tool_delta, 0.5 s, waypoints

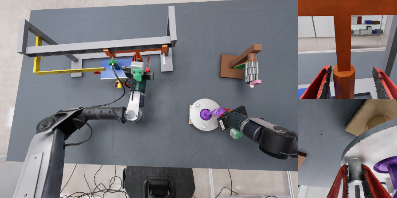R 251 595 39, -22 89 40, -88 -1 -48, 14. L -64 522 244, 11 6 99, 99 3 -12, 50. Camera 717, -7 99 15, 100 7 0

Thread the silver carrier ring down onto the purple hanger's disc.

R504500507500501501486 L500500500500500500501
